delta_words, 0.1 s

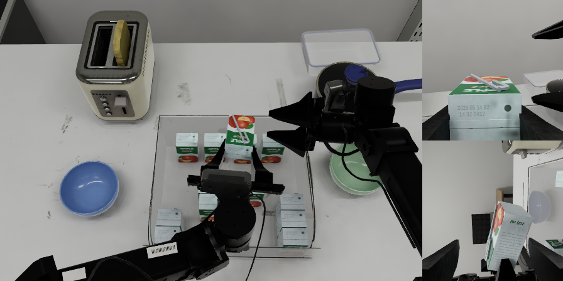R 110 642 403, -99 9 13, 9 100 0, 69. L 43 660 363, 11 1 99, 99 2 -11, 50. Camera 898, -1 87 50, 100 1 0

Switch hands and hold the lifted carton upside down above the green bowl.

R left 6 up 3 away 3 tipnear 1 ccw 3 tipleft 3 open 1 L up 17 away 4 tipaway 9 ccw 3 tipright 1 close 11
